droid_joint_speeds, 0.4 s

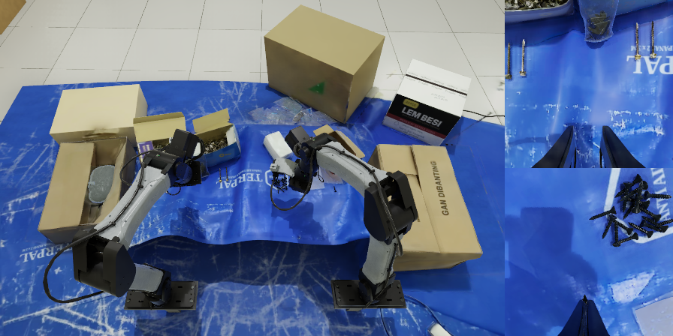R joints 30 107 85 -62 -7 -42, 314 -106 92, 3 17 -99, 95 -31 -2, 2. L joints -19 79 70 -57 -10 -22, 309 234 173, 43 4 -90, 8 -100 0, 18. Camera -185 32 988, 54 0 -84, 0 -100 -1

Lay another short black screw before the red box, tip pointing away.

[-0.30, -0.28, -0.35, 0.22, 0.18, 0.93, 1.00, 0.00, 0.00, 0.00, 0.00, 0.00, 0.00, 0.81]
